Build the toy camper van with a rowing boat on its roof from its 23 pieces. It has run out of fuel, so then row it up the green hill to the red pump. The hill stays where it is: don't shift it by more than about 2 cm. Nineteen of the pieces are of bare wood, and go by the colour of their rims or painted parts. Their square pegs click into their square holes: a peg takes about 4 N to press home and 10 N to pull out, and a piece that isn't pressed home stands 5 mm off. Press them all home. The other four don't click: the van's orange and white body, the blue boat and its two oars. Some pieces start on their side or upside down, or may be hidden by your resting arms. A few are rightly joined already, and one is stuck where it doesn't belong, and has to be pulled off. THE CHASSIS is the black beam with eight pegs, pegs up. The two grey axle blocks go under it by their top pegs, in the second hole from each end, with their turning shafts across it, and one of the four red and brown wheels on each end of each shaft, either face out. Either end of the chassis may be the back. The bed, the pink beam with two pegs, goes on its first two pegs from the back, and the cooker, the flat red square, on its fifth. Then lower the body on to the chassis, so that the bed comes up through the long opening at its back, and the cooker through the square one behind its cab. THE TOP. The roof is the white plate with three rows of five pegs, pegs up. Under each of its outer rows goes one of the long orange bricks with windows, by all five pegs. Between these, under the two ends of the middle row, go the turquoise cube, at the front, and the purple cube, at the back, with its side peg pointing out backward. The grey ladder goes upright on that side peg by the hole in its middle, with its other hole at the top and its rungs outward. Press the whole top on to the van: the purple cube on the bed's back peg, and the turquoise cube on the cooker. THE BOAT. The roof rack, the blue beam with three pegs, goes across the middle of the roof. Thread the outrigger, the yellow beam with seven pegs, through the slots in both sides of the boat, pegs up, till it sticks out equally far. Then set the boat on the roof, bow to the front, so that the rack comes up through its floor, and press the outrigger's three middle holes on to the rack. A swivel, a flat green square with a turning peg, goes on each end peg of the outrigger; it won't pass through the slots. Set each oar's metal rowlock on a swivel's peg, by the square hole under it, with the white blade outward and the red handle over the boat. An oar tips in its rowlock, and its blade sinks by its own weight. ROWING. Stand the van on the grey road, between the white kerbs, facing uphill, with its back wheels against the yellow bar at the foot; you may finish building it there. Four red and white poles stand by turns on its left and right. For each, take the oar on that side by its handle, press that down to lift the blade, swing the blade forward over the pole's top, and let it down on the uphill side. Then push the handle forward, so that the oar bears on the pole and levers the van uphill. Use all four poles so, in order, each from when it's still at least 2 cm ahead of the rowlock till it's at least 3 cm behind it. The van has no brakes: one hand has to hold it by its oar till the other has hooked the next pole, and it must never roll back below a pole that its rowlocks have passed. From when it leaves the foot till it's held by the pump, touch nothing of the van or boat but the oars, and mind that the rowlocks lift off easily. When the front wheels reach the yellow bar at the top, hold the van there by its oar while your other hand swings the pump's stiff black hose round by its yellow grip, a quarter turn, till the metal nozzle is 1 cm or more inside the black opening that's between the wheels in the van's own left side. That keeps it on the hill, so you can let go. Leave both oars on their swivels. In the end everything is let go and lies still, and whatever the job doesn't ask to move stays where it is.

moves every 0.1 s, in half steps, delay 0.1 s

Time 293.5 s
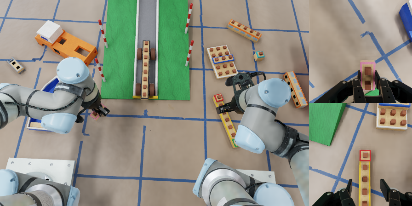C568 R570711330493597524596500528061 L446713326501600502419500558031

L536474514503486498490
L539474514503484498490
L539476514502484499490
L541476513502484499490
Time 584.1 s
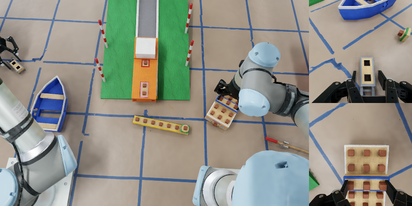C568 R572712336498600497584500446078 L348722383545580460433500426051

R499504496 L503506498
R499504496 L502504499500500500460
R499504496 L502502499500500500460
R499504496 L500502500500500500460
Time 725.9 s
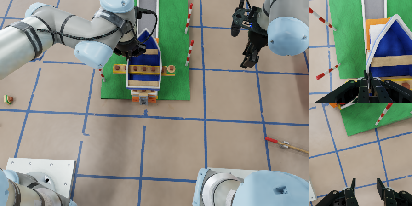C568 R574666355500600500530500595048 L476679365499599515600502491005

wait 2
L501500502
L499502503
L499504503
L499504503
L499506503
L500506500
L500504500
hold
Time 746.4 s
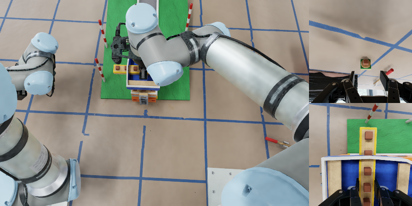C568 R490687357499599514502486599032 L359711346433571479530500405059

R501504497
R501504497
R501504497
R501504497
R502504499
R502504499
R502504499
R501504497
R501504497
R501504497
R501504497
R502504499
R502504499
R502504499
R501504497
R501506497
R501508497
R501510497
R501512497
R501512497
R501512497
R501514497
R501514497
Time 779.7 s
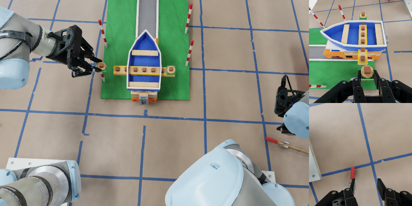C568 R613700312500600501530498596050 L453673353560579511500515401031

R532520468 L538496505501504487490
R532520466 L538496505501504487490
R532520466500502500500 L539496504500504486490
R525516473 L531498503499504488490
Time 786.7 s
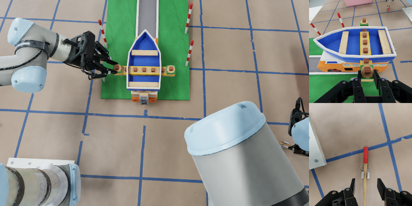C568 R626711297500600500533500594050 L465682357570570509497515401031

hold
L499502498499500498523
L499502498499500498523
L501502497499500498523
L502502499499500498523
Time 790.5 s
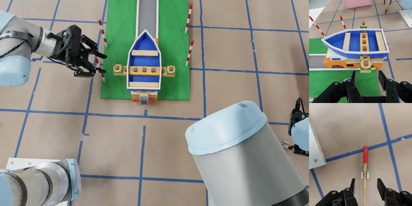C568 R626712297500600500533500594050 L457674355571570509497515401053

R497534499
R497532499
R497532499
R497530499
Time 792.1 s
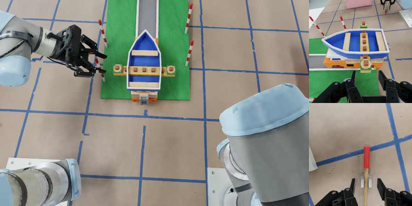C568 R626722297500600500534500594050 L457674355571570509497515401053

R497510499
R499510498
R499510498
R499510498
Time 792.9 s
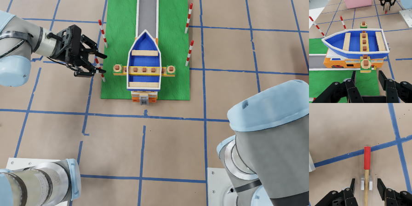C568 R626724297500600500533500594050 L457674355571570509497515401053

R498506501500500500460
R498504501500500500460
hold
R497502499500500500464
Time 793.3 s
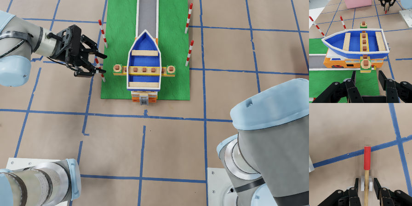C568 R626724297500600500534500594029 L457674355571570509497515401053

R497502499500500500477
R497502499500500500477
R499502498500500500477
hold
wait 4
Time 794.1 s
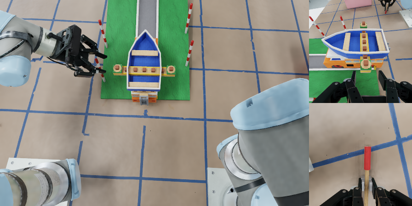C568 R626725298501600500533500594023 L457674355571570509497515401053

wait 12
R497490499 L489494498
R497478499 L479490495
R497466499 L470484492
R500466500 L472484495
R502464499 L468488493501500504500
R502464499 L464492491
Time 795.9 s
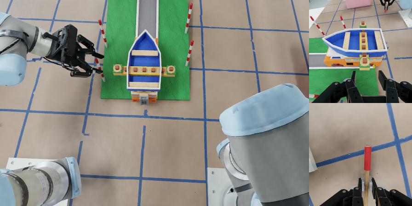C568 R626722297500600500534500594023 L455673355571570508497514401053

R502460499 L459494490500498507500
R503458501 L455496488500498507500
R503456501 L454496486498496508500
R503456501 L452496487498496508500
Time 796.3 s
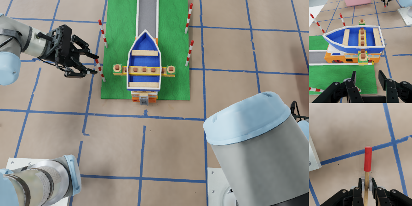C568 R626717297500600500533500594023 L450672353569572509498514401053

R501464502 L462498487499498506500
R500464500 L462500487499498506500
R500464500 L460500489499498506500
R500462500 L458502488500498507500
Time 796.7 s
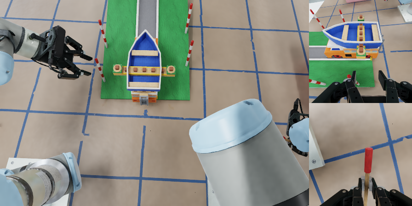C568 R626713297500600500533500594023 L445672352567574509498514401053

R502460499 L455504485500498507500
R502458499 L453504484498498508500
R503458501 L453506484498498508500
R503458501 L453506484498496508500
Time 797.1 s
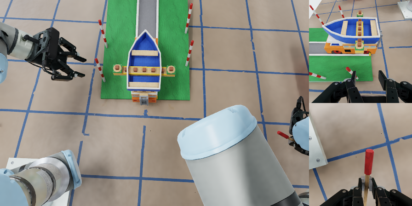C568 R626708297500600500533500594023 L440673350564576510499514401053

R503460501 L455504485498496508500
R501464502 L455506485500496507500
R499466503 L455506485500498507500
R498470504 L454508483497498507500
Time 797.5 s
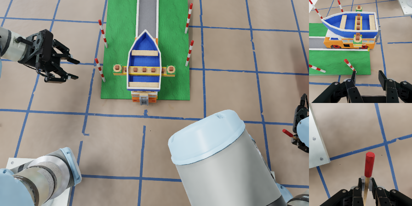C568 R626704297500600500533500594023 L434673349562578510500513401053

R496472505 L454508483497498507500
R496472505 L454508483497498507500
R497472507 L453508484498498508500
R497472507 L453508484498496508500
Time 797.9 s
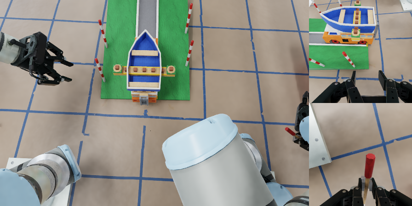C568 R625701298500600500534500594023 L428674347559580510500512401053

R497474507 L455508485498496508500
R492476513 L455508485498496508500
R487476516 L454510483498498508500
R483476521 L454510483498498508500
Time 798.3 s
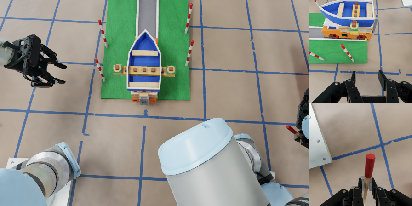C568 R625698299500600500534500594023 L423675345556582511501512401053

R481476525500498500490 L454510483498498508500
R481476525 L454510483498498508500
R479476526502496499490 L454510483498496508500
R479478526 L454510483498496508500
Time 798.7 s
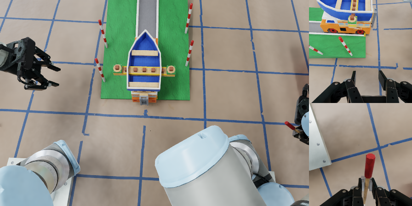C568 R623695302500600500533500594023 L417676343553584511502511401053

R479478526 L455510485497496507500
R478478528 L455510485497498507500
R475478530502498499490 L455510485497498507500
R473478531 L455512485498498508500
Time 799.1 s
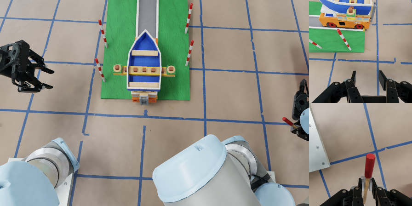C568 R620693305501600500532499595023 L412677341550586511503511401053

R470480533503496501490 L455512485498498508500
R470480533 L455512485498496508500
R468480534 L455512485498496508500
R468480534500496500490 L455510485498496508500
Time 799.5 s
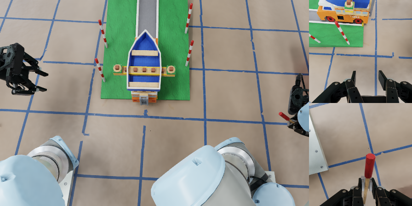C568 R617690309501600501531498595023 L407679339547587510504510401053

R468480534 L455510485498498508500
R475484527 L465508488499498506500
R476484524502496499490 L465508488499498506500
R473484524 L464510486499498506500
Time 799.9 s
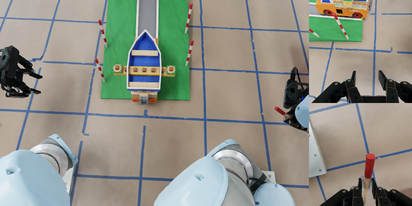C568 R613688313501600502530498596023 L401680338544589510505509401053

R469484526 L461510486498498508500
R466482528 L458512485498498508500
R465482530502496499490 L456512486498498508500
R465482530 L455512485498496508500
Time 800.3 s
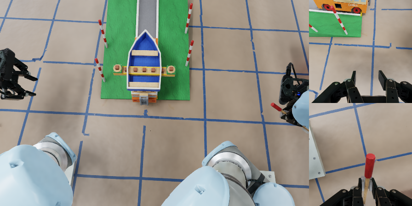C568 R609686316501600502528498596023 L397681336542590510505509401053

R465482530 L455512485498496508500
R465482530503496501490 L455512485498496508500
R473486524 L465510488497498507500
R472486522 L465510488497498507500
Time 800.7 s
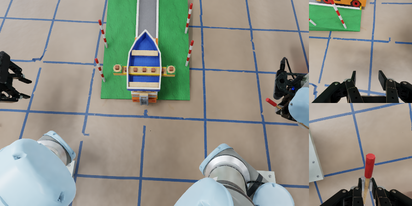C568 R605684319501600503527497596023 L392683334539592510506508401053

R470486523 L465510488497498507500
R466486524500496500490 L462512487497498507500
R464484525 L458514485498498508500
R462484526 L458514485498498508500
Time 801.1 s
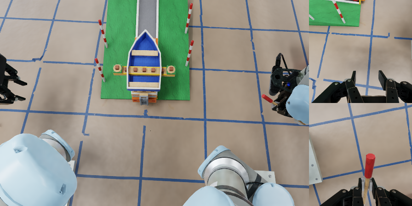C568 R601683322501600504526496596023 L387684333536593510507508401053

R462484526502496499490 L455514485498498508500
R461484527 L455514485498496508500
R461484527 L455514485498496508500
R469486522 L465510488499498506500
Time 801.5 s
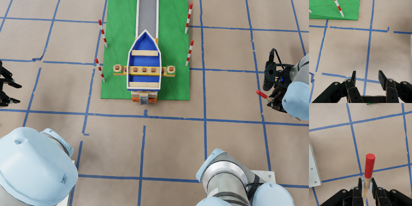C568 R597681325501600504525496597023 L382685331532594509508507401053

R470486521502496499490 L465510488499498506500
R468486520 L465512488497498507500
R466486521 L462512487497498507500
R462486522502496499490 L458514485497496507500
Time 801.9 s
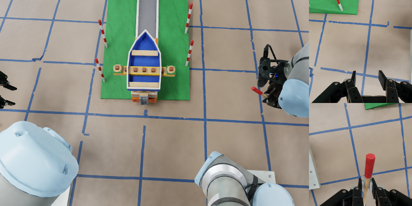C568 R593680328501600505523495597023 L378687330530595509509507401053

R460486523 L456514486497496507500
R460486523502496499490 L455516485497496507500
R458484524 L455516485497498507500
R458484524503496501490 L455516485498498508500
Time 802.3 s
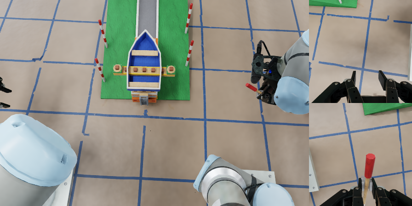C568 R588678330502600505522495597023 L373688328527596508510506401053

R468488520 L465512488497498507500
R468488517 L465512488497498507500
R465488517502496499490 L465512488497498507500
R462488519 L462514487497498507500
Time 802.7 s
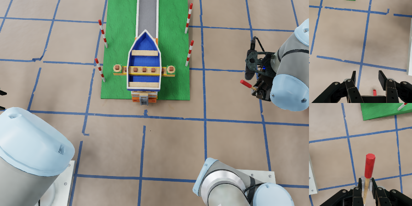C568 R584677333501600506521494598023 L368690326524597508511505401053

R459486519502496499490 L461516486497498507500
R458486520 L458516485497498507500
R458486520502496499490 L457516484497496507500
R458486520 L457516484497496507500
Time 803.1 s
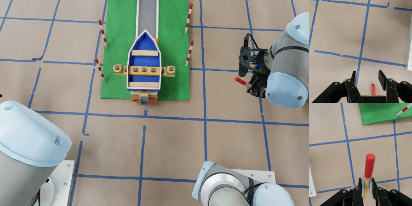C568 R579675335502600507519493598023 L363691325521598507512505401053

R456486521502496499490 L455516485498496508500
R465488517 L465514488499498506500
R464488515 L465514488497498507500
R463488513503496501490 L465514488497498507500
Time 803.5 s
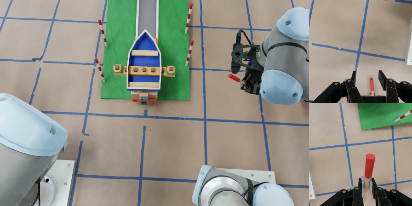C568 R574674337502600507518493598023 L358693323518598506513504401053

R460488513 L462516487497498507500
R459488514 L461516486497498507500
R456488514503496501490 L458518485497498507500
R454488515 L458518485497498507500
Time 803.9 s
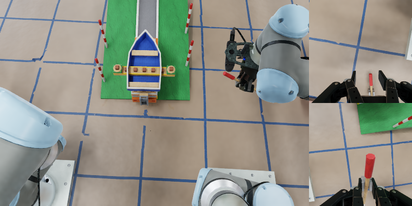C568 R569673338502600508516492598023 L354695321515599506514504401053

R453488516502496499490 L458518485497498507500
R453488516 L458518485497496507500
R465490512 L468514488499498506500
R465490512502496499490 L468516488499498506500
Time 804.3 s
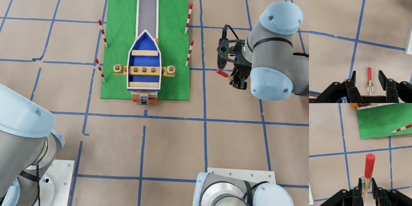C568 R564672340501600509515491598023 L349697320512599505515503401053

R464490511 L466516487499498506500
R459490511 L464518486497498507500
R456490511503496501490 L461520486497498507500
R454488510 L459520487497498507500
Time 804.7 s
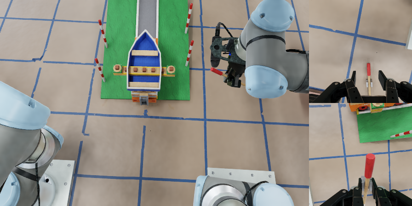C568 R559671341502600509514491599023 L345699318510599504515503401053

R454488510503496501490 L458520485497498507500
R452488511 L458520485497496507500
R452488511502496499490 L458520485497496507500
R462492509 L468516488496498505500
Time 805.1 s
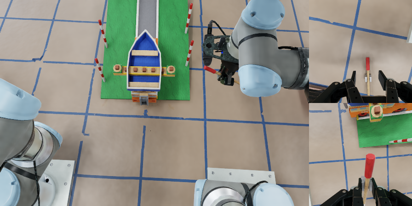C568 R553669342501599510512490599023 L340701317507600503516502401053

R462492509 L470516489
R461492507502496499490 L474518491498498504500
R459492507 L474518491
R456492506 L473520489499498506500
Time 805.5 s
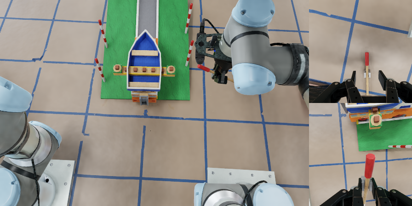C568 R549669343502599510511490599023 L336703315505600502517501401053

R453492506503496501490 L472520491
R453492506 L472520491499498506500
R451492507 L472520491496498505500
R451492507502496499490 L472520491496498505500
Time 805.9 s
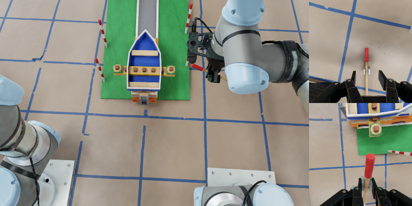C568 R543668344501599511509489599023 L333705314502600502518501402053

R462492505 L478516493
R461494503 L484516494
R461494503502496499490 L489514495
R458494502 L491514497
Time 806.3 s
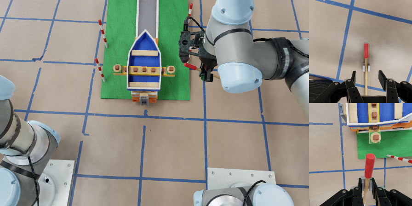C568 R538667344501599512508488599023 L330707313501600500519500402053

R455494502 L492514496
R452494501503496501490 L492514496
R451494503 L492514496
R450496501 L493514497
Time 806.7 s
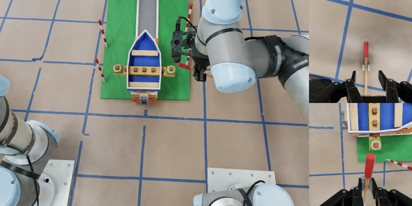C568 R532667344501599512507488599023 L329709313500600500519500402053

R450496501 L493514497
R461496500 L494512499
R464498501502498499490 L496508498
R466500500 L497506499
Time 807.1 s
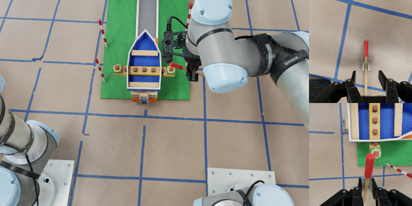C568 R527666344501599513506487599023 L328710313500600500519500402053

R466500500502496499490
R466500500
R467500498
R470502499
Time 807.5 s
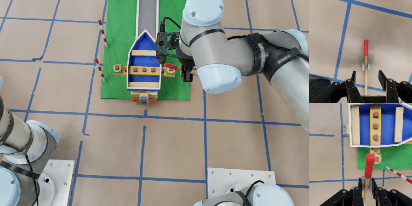C568 R523667344501599513505487599023 L328711312500600500519500402053

R473502499
R476502500501498502490
R477500499
R480500499
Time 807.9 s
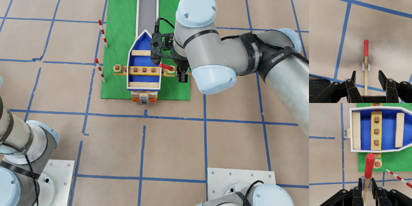C568 R519667344501599514504486599023 L328711312500600500519500402053

R480500499
R483500500
R486502500
R488502501
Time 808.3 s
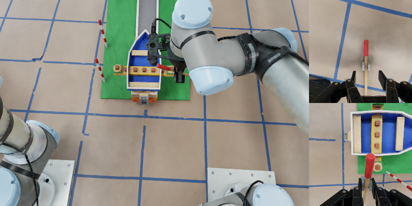C568 R517667344501599514504486599023 L328711312501600500519500402053

R488504501
R491504501
R491504501
R493504500
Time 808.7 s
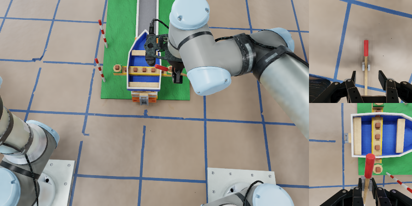C568 R516668344500599514504486599023 L328711312501600500519500402053

R494504502502498499490
R494506502
R494506502
R494508499
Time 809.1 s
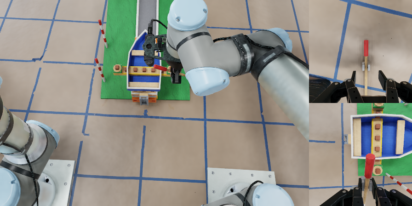C568 R515668344500599515503485599023 L328711312501600500519500402053

R494508499
R494508499
R494508499
R494508499
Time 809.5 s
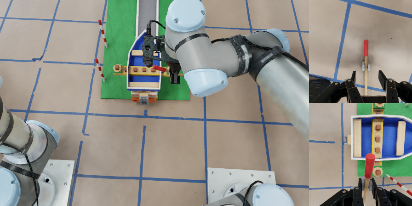C568 R514669344500599515503485599023 L328711312501600500519500402053

R496506498
R497504499
hold
hold
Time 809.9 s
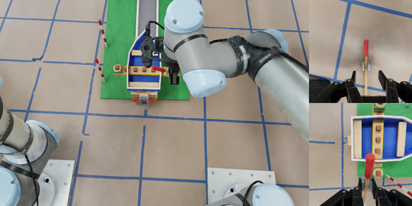C568 R513669344501599515503485599023 L328711312501600500519500402053

hold
R501502509
R502502520
R502502528
R503500532
R503502532
R502504530
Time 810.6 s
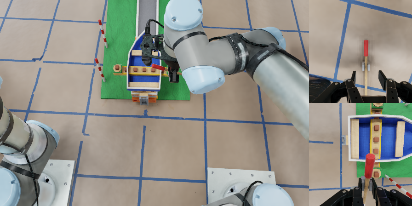C568 R514670346501599514503486599023 L328711312501600500519500402053

R502506528
R501506526
R501506526
R502506523
